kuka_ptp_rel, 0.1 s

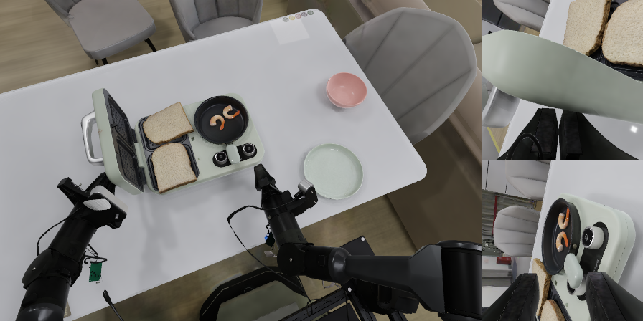R joints 59 92 -38 80 -58 33, 331 -112 158, 94 -7 -35, -35 -24 -90, 31. L joints 7 90 -47 71 -28 6, 432 237 187, 82 -35 -45, -55 -28 -79, 0. Camera 156 19 784, 34 -14 -93, -34 -94 2

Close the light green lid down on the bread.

R: GRIP(31.8)
L: PTP_REL {A1 -2.75, A2 0.90, A3 -0.90, A4 0.40, A5 1.47, A6 -0.93}
